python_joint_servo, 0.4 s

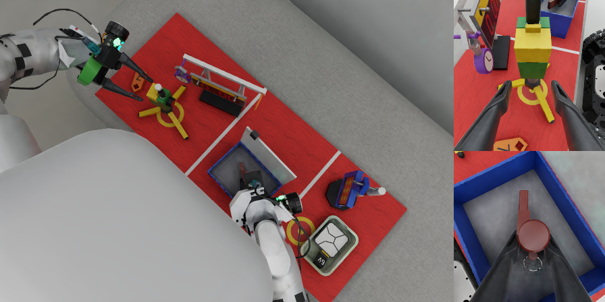R joints -30 -31 59 -10 33 -2 38, 237 -12 63, 38 59 -71, 84 -54 0, 24. L joints -58 80 -94 16 -25 -42 -50, 217 267 135, 26 -84 -48, -96 -29 0, 41. Camera 168 -14 795, 11 11 -99, 69 -72 0
right.servo_j([-0.529, -0.543, 1.037, -0.168, 0.580, -0.027, 0.664])
right.gripper.move(0.024)
left.servo_j([-1.012, 1.391, -1.642, 0.278, -0.435, -0.735, -0.881])
left.gripper.move(0.041)

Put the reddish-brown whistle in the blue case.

right.servo_j([-0.522, -0.529, 1.045, -0.121, 0.575, -0.013, 0.633])
right.gripper.move(0.037)
